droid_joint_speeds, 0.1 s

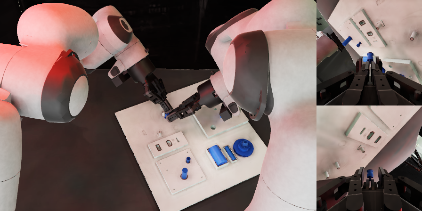R joints -4 21 -1 -130 61 116 29, 470 -120 98, -11 79 -60, -80 29 53, 28. L joints -21 41 2 -92 -46 96 -126, 492 -98 114, -59 -54 -60, 80 -29 -53, 3. Camera -128 -50 961, 59 -2 -81, -4 -100 0

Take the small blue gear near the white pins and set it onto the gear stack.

[0.00, 0.00, 0.00, 0.03, -0.01, -0.02, 0.03, 1.00, 0.00, 0.00, 0.00, 0.00, 0.00, 0.00, 0.00, 1.00]
